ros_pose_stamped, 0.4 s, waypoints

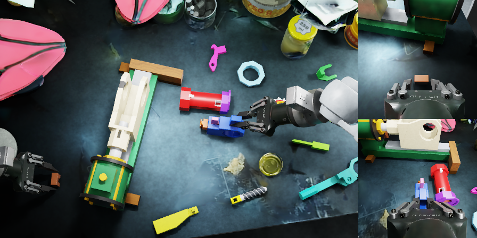R 429 -186 77, 25 67 -70, 93 -36 -1, 14. L 404 277 20, -13 -49 -86, -97 25 0, 44. Camera 91 33 1278, 30 -7 -95, -23 -97 0
right_pose: {position: {x: 0.4289, y: -0.1860, z: 0.0767}, orientation: {x: -0.760, y: -0.522, z: -0.316, w: 0.224}}
right_gripper: {position: 0.0140}
left_pose: {position: {x: 0.4038, y: 0.2768, z: 0.0198}, orientation: {x: 0.589, y: -0.764, z: 0.160, w: 0.210}}
left_gripper: {position: 0.0438}

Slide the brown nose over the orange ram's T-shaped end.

right_pose: {position: {x: 0.4292, y: -0.1864, z: 0.0769}, orientation: {x: -0.760, y: -0.521, z: -0.316, w: 0.224}}
right_gripper: {position: 0.0000}
left_pose: {position: {x: 0.4031, y: 0.2780, z: 0.0183}, orientation: {x: 0.590, y: -0.764, z: 0.158, w: 0.208}}
left_gripper: {position: 0.0000}
